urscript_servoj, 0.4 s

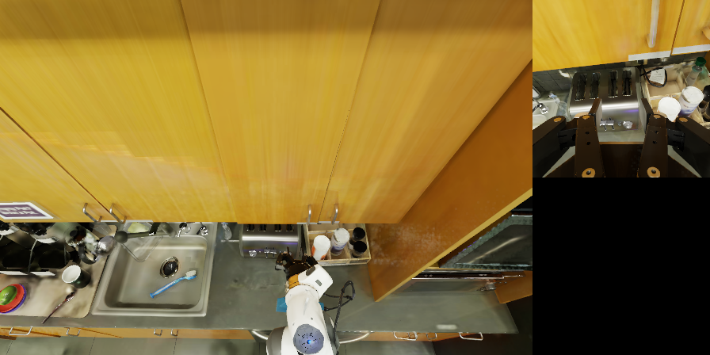R joints 25 -54 -29 -147 -40 148 27, 478 -72 649, 81 -1 -59, -9 -99 -10, 45. Camera 148 3 1553, 58 2 -82, -2 -100 -3
servoj([0.4440, -0.9511, -0.5139, -2.5666, -0.7058, 2.5827, 0.4661])
rq_move(125)

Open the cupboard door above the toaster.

servoj([0.5106, -0.8243, -0.6397, -2.4079, -0.7460, 2.7047, 0.3150])
rq_move(127)
